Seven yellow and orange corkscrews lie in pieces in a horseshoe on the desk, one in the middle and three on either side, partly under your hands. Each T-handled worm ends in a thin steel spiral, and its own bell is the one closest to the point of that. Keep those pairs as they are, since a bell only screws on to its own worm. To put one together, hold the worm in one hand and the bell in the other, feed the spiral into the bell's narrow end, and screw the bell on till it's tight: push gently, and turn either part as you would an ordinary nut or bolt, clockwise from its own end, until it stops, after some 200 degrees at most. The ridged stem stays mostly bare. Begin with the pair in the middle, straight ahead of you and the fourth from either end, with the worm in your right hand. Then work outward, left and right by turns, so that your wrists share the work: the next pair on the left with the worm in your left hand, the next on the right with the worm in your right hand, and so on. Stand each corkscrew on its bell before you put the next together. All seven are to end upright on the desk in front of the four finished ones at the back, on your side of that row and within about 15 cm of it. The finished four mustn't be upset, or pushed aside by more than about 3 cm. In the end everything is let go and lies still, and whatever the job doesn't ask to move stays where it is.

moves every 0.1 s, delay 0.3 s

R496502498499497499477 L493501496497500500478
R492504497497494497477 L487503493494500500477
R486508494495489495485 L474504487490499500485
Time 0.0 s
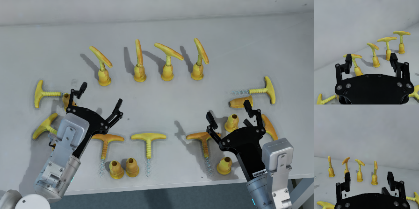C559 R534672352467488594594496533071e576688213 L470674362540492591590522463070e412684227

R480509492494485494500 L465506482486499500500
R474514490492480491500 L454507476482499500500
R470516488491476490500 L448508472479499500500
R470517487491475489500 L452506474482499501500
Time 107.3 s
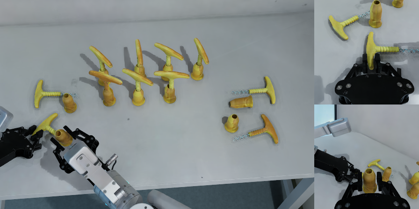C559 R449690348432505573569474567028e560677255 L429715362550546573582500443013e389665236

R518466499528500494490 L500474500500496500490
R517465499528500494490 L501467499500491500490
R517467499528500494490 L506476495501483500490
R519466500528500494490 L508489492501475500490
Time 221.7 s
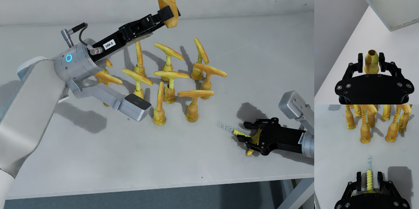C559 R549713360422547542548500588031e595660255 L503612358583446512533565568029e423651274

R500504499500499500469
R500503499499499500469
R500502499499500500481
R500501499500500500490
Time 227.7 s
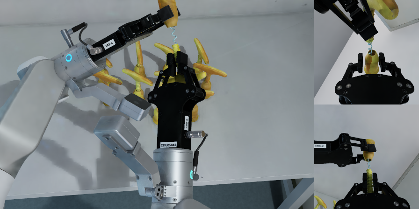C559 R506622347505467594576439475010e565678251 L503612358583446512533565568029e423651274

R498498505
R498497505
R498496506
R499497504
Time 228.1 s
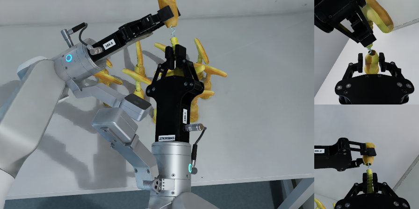C559 R506620349505467594576440475010e564677253 L503612358583446512533565568029e423651274

R499497503
R498498503
R498497504
R498497504
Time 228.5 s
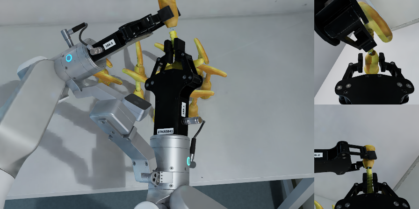C559 R505619351505467594575439475010e563676255 L503612358583446512533565568029e423651274

R498497504
R500500500
R500500500 L502502498
L502502498
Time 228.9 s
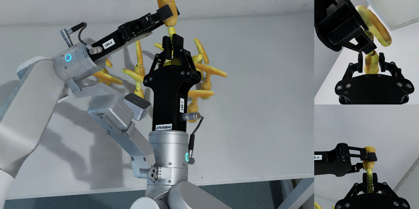C559 R505618352505467594575439475010e563676256 L503612358583445512532565569029e423651274

L501502499
L501501499
R500500500498495506491 L502501499
R500499500496490511491 L502501499
R501499500496489513491 L502501498
R501500499496489514491 L502501498
R501500499496488514491 L502501498
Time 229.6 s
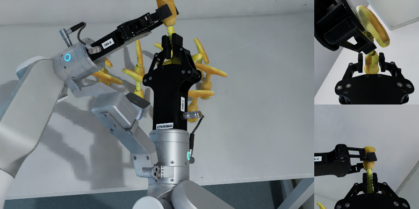C559 R504618352502470595580443480010e563676255 L503612358583445513532565569029e423651274

R501500499496488513491 L502501498
R501500499495489513491 L502501498
R501500500495489513491 L502501499
R501500500496488514491 L501501499
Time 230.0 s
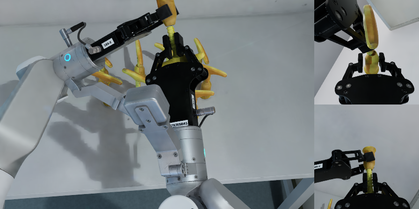C559 R504618352491476597592460498010e564679251 L503612358583445513532565569029e423651274

R501500500496488514491 L502501499
R502500499496489513491 L502501498
R502500499496489513491 L502501498
R502499500495489514491 L502501499
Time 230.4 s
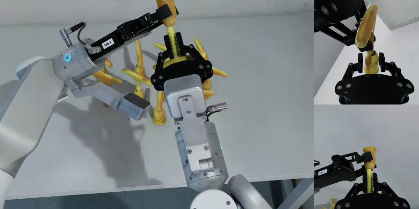C559 R504618352479480596596479517010e564681247 L503612358583445513532565569029e423651274

R501500501495489514491e503502496
R500499501496489514491e504501497
R500500501496489513491
R500500501496488513491
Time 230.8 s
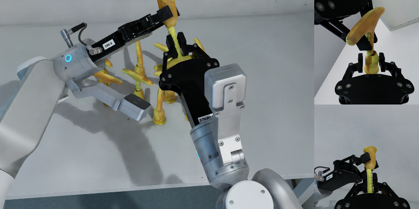C559 R505618352467481592594500534010e564683244 L503612358583446512533565569029e423651274

R500500501495488513491
R500500501495489513491
R500500501495489513491
R500500501496488514491
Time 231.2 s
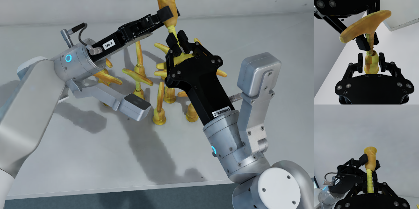C559 R505618352455479587585521549010e565684243 L503612358583446512533565568029e423651274

R499500501496488514491e504499501
R499500501495489513491e505498502
R499500501495489512491
R499499501496488513491
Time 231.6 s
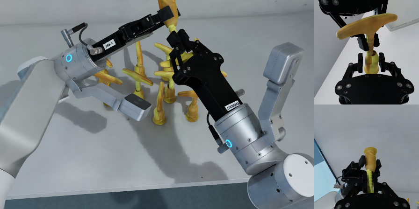C559 R505618353446475580569540560010e563684242 L503612358583446512533565568029e423651274

R499499501496488514491
R499500500495489514491
R499500500495489513491e505498503
R499500500496488513491e508497504
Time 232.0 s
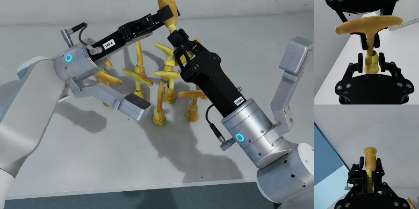C559 R505618353438469572549556567010e563684242 L503612358583446512533565569029e423651274

R499500501496488512491
R499500501496488513491
R499499501496489514491
R499500501495489514491
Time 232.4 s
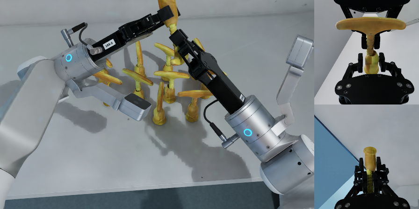C559 R505618353434461564525568568010e563683243 L503612358583446512533565569029e423651274

R499500501495488513491e504496506
R499500500496488513491e507496506
R498499501496489512491
R498499502495489513491
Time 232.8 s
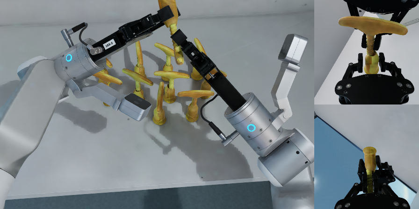C559 R505618353433451555499576565010e561683245 L503612358583446512532565569029e423651274

R498499502495488513491
R498500501496488513491e501495508
R499500501496489514491e503495508
R498500501495489513491
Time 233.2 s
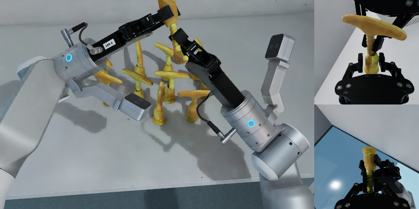C559 R505618353434440546470577556010e561681248 L503612358583446512533565569029e423651274

R500500500500500500491
R500500500500500500491
R500500500499498503491
hold
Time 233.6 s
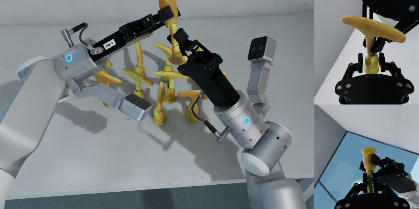C559 R505618353438434542453574549009e560680250 L503612358583446512533565568029e423651274

hold
hold
hold
R500500500500500500519
